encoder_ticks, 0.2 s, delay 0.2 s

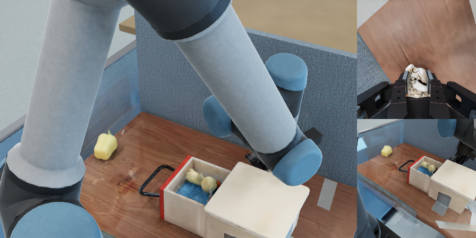R joints -212 -69 127 -155 -81 85, 510 -116 27, 19 6 -98, -88 46 -14, 26. Camera -243 -324 717, 69 41 -59, 51 -86 0
-363,1268,3488,280,1123,3020,26

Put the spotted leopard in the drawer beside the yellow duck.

-372,1136,3480,437,1124,2984,0
